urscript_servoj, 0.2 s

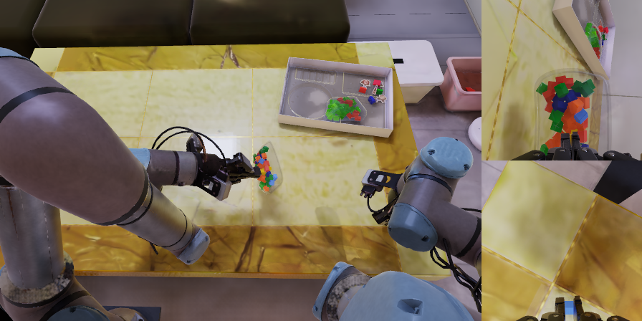R joints 59 -106 151 -135 -90 -58, 290 -328 38, 0 0 -100, -46 89 0, 11. L joints 53 -61 144 -226 -123 -247, 385 1 106, 21 -84 -50, 12 -49 86, 4. Camera 1 -1 857, 49 5 -87, 2 -100 -4
servoj([1.0216, -1.8421, 2.6378, -2.3571, -1.5774, -1.0139]) # right
rq_move(223) # right
servoj([0.9265, -1.0715, 2.5191, -3.9510, -2.1400, -4.3122]) # left
rq_move(245) # left

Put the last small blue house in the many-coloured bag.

servoj([1.1516, -1.9396, 2.4985, -2.1016, -1.4639, -1.2311]) # right
rq_move(255) # right
rq_move(255) # left
